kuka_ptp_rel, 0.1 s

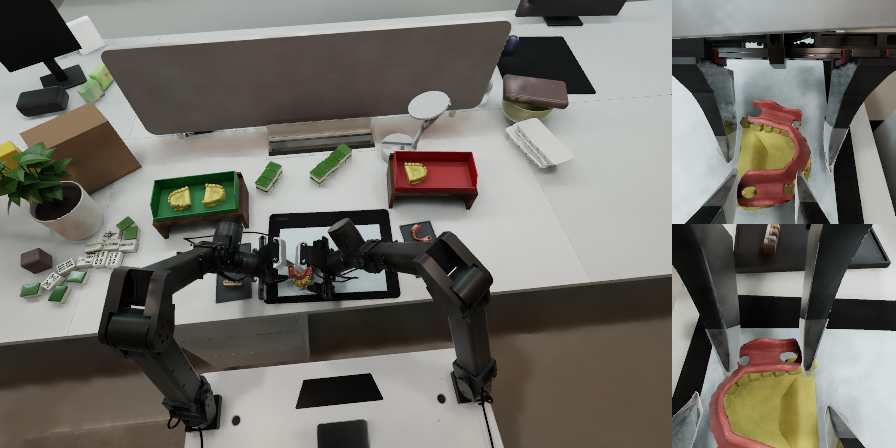R joints 38 116 64 1 -38 -37, 304 63 25, 2 80 -60, 100 -4 -1, 76. L joints -12 102 54 -23 51 71, 308 103 52, 3 -81 -58, -100 -1 -3, 33. Camera -86 -1 887, 53 -3 -84, -9 -100 -2

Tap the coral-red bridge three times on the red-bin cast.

R: PTP_REL {A1 -0.26, A2 -0.56, A3 -0.11, A4 -0.63, A5 -0.16, A6 -0.23}
R: GRIP(77.2)
L: PTP_REL {A1 0.01, A2 0.30, A3 -0.07, A4 0.27, A5 0.00, A6 0.03}
L: GRIP(28.9)
